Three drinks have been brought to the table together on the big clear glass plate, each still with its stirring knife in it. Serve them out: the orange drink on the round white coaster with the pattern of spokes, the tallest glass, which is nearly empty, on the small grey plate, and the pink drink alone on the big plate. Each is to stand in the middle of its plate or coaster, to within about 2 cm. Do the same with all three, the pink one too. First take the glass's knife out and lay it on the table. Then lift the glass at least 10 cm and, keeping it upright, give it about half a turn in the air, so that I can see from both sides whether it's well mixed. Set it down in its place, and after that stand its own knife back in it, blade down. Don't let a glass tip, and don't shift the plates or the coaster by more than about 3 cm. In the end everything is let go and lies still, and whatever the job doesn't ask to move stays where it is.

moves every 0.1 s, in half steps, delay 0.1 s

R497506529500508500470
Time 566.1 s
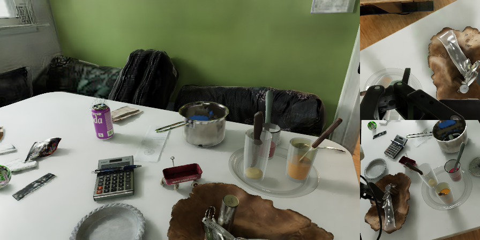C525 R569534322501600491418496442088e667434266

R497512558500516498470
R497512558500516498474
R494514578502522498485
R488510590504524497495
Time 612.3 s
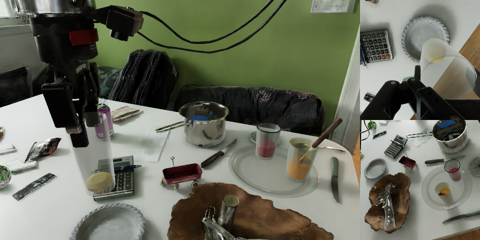C525 R464546330500600499523499403064e582464317

R491516528502418500490
R489514529502450500490
R489514529502474502490
R489514529502492502490
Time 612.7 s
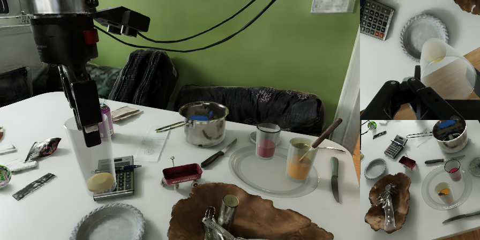C525 R464546330501600499554499416064e582465318

R489514530
R489514530
R489514530
R490514524
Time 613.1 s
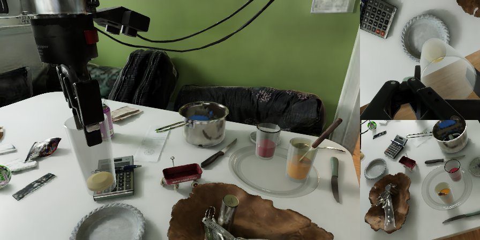C525 R463546332501600500556500417064e582466319

R493510516
R495506507
R496500499
R499496494
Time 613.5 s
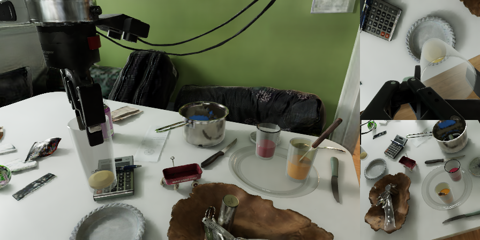C525 R462548334500600500556500417064e581468320

R501496494
R504496497
R504498499
R504498501
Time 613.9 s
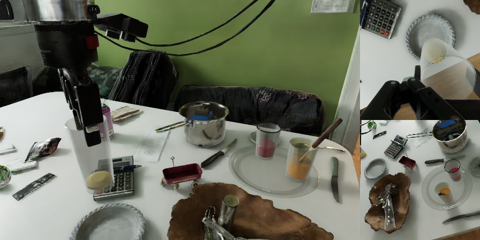C525 R462548334500600499556499417064e581468320

R504498501
hold
hold
hold
hold
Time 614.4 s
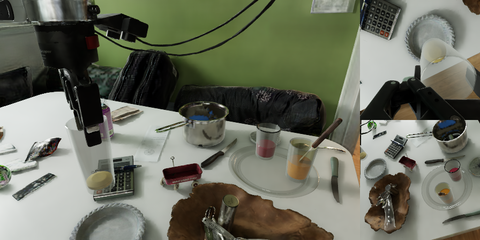C525 R462548333500600500555500417064e581468320

hold
hold
hold
hold
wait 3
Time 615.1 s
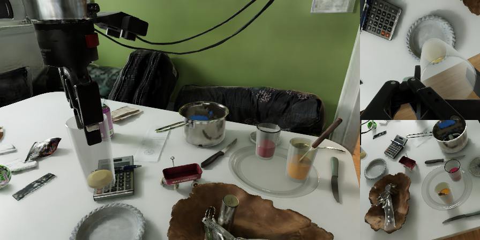C525 R462548334500600500555500416064e581468320

hold
R499528496
R499556492
R494582491
R488600490
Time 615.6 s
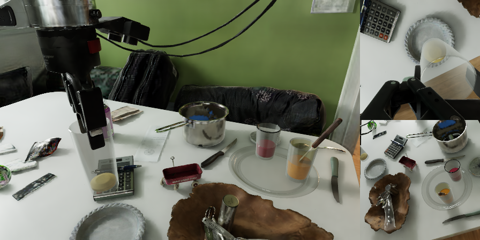C525 R464552333502600501555499417064e581468320

R482590493
R480592494
R481588495
R479570498499500506490
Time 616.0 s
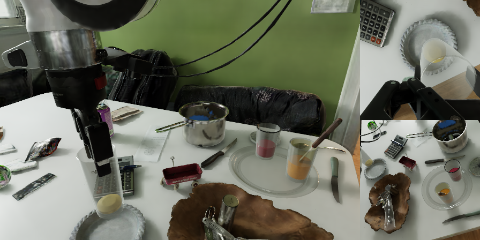C525 R464565333503600501555499417064e579471321

R481564497499500506490
R481558497497500507490
R481554497
R481546497
